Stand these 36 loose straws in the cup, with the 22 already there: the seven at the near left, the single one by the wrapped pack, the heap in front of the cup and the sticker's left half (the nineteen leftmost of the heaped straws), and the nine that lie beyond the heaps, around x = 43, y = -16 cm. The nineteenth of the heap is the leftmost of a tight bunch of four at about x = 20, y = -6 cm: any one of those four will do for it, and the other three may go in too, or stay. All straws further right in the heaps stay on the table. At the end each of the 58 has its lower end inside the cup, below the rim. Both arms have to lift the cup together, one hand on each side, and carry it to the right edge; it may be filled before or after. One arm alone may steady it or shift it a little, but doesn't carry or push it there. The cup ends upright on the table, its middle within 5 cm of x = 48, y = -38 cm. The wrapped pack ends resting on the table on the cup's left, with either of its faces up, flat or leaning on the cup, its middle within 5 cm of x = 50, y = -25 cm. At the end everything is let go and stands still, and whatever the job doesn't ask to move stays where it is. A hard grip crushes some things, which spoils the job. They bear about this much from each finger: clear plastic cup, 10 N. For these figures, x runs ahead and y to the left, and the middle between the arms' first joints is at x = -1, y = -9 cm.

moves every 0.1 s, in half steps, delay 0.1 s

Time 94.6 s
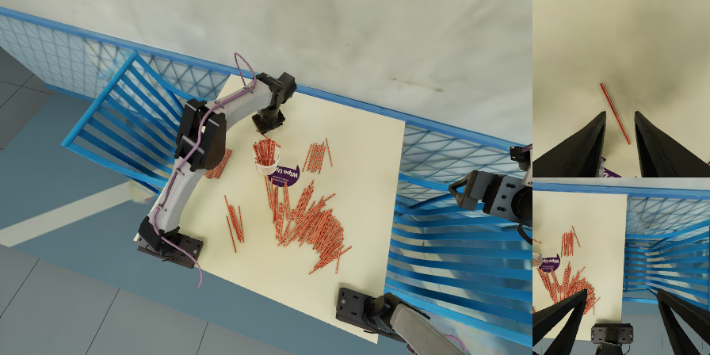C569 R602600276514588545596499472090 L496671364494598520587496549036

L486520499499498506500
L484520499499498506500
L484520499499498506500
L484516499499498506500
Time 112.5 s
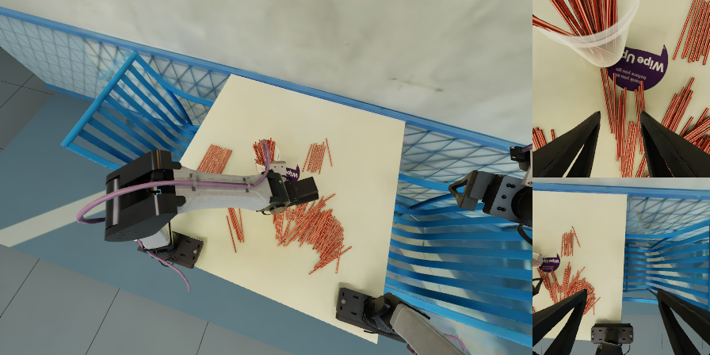C569 R602600276514588545596499472090 L504666300503590544600497500050

L499534487490506500500
L494534489492504500500
L492534488492504500500
L494532489492504500500
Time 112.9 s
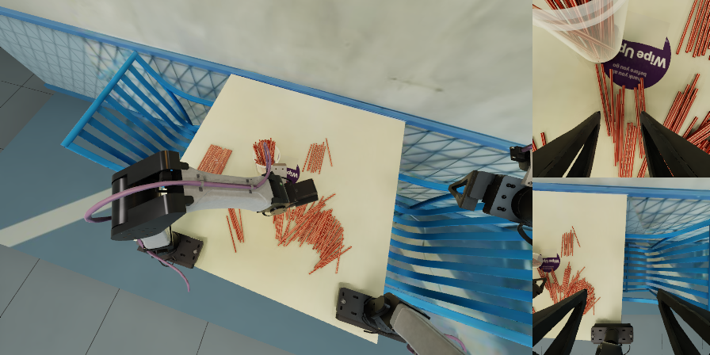C569 R602600276514588545596499472090 L505669299504590543600496499050

L494530489492504500500
L494524489492504500500
L492520490492504500500
L492516490491504502500
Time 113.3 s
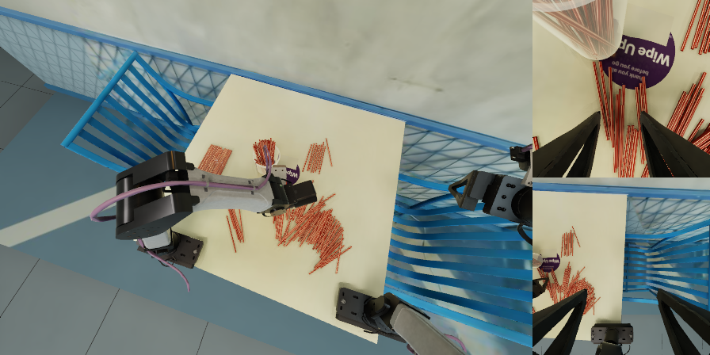C569 R602600276514588545596499472090 L505671299504590543600496499050

L492516490491504502500
L492514490491504502500
L492514490491504502500
L492512490493504503500
L492512490493504503500
L492512490493504503500
L492512490493504503500
L492512490493504503500
L492512492493504503500
L493510494494504501500
